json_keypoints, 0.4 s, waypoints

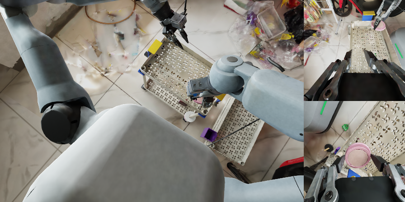R 327 -86 437, 2 -2 -100, 77 64 0, 78. L 468 88 492, -6 -74 -67, -100 8 -1, 36. Camera 91 18 1181, 14 8 -99, 52 -85 0
{"right": {"points": [324.2, -83.5, 556.8, 289.3, -117.4, 436.7, 364.4, -54.7, 437.0]}, "left": {"points": [474.4, 176.5, 572.4, 440.1, 90.2, 491.5, 495.5, 85.6, 491.9]}}

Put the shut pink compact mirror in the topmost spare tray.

{"right": {"points": [260.8, -149.6, 578.6, 237.4, -149.8, 456.9, 285.1, -110.8, 463.5]}, "left": {"points": [506.0, 114.6, 533.0, 471.4, 27.8, 452.6, 527.2, 23.3, 452.9]}}
